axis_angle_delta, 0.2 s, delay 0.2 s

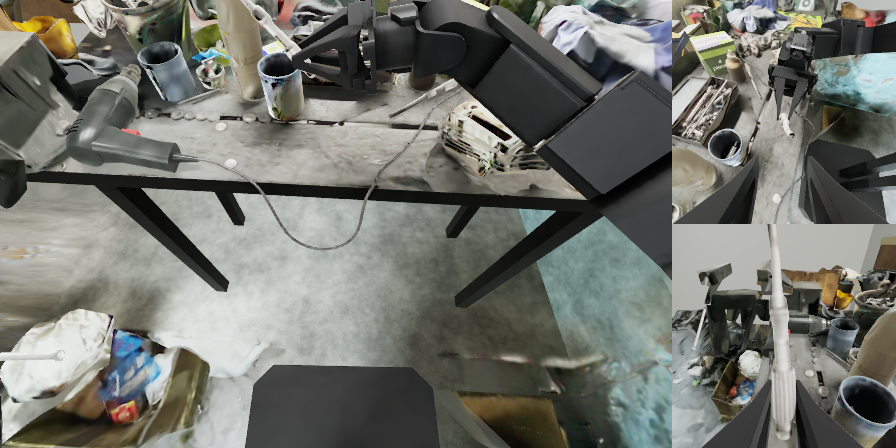R 584 71 173, -1 99 -15, 100 1 0, 17. L 577 194 302, 9 -83 -56, -98 -18 11, 37. Base. Camera 214 22 394, 50 1 -87, 2 -100 0

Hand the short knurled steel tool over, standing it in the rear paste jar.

right position: -0.1 0.0 0.3; rotation: 0.46 -0.55 0.70 0.2; gripper: 0.0
left position: 0.0 0.0 0.0; rotation: 0.88 -0.47 -0.09 0.1; gripper: 3.8
base: 0.0 0.0 0.0
